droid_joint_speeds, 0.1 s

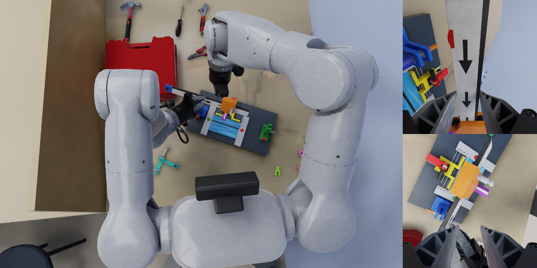R joints 41 -86 -59 -82 -98 -25 -66, 401 -45 263, -22 5 -97, -97 -7 21, 24. L joints -27 -96 91 -115 134 16 -65, 418 -3 180, 52 -74 -42, 44 -20 88, 26. Camera 22 50 1057, 30 -3 -95, -10 -99 0

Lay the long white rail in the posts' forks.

[-0.23, 0.12, -0.04, 0.27, 0.34, -0.26, -0.08, 0.72, 0.00, 0.00, 0.00, 0.00, 0.00, 0.00, 0.00, 1.00]
